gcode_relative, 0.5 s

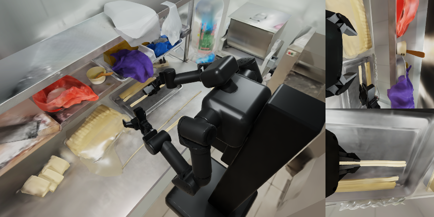R 611 -86 28, 47 15 -87, 88 -4 47, 9. L 459 216 187, 95 -16 -27, -17 -99 0, 107. Camera -191 644 1171, 42 -47 -78, -75 -67 0

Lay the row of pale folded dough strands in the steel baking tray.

T1 G91 G1 X-0.2 Y-0.4 Z3.7 A-0.2 B-0.1 C0.3 S35.1
